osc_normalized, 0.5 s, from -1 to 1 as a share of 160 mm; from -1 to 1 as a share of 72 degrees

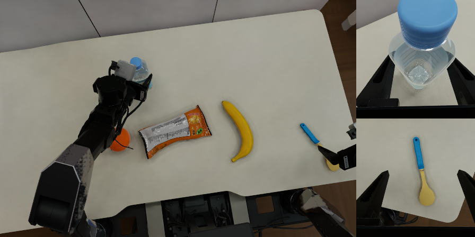R 171 -399 121, 53 12 -84, 27 -96 3, 97. L 456 118 98, 75 -44 -49, -50 -86 0, 67. Camera 152 45 840, 20 -3 -98, -14 -99 0

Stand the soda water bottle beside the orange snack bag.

[0.001, -0.003, -0.004, 0.005, 0.005, -0.002, -1.00, 0.001, 0.004, 0.104, 0.009, 0.013, 0.001, 0.46]
